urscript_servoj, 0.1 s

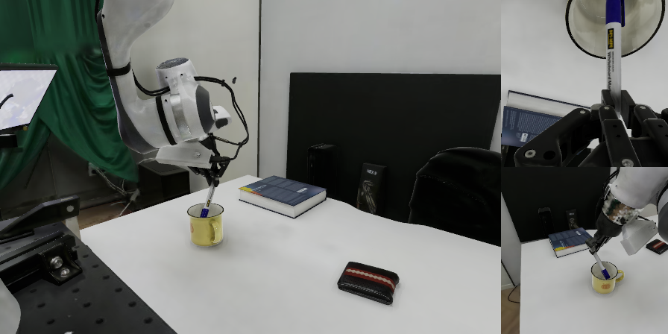R joints 45 59 -12 -105 -12 191 30, 576 389 152, 42 17 -89, -40 92 -1, 15. Camera 46 -265 441, 69 67 -28, 69 -72 0
servoj([0.7820, 1.0361, -0.2132, -1.8334, -0.2124, 3.3319, 0.5243])
rq_move(213)

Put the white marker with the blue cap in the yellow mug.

servoj([0.8138, 1.0963, -0.2423, -1.8095, -0.1807, 3.3905, 0.5428])
rq_move(255)
